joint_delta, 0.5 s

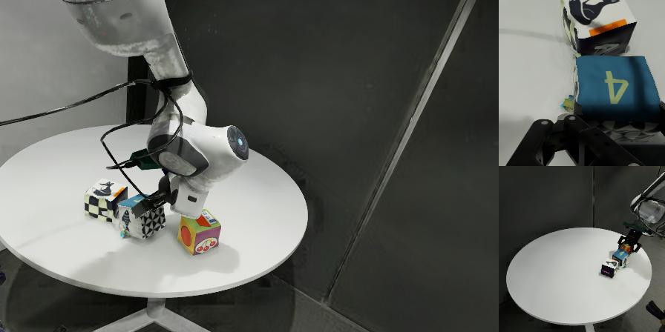R joints -28 39 13 -111 39 130 43, 568 -28 79, 0 64 -77, 100 3 2, 70. Camera 118 -485 540, 82 38 -42, 50 -84 22

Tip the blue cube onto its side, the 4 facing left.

R727376367365280690782460
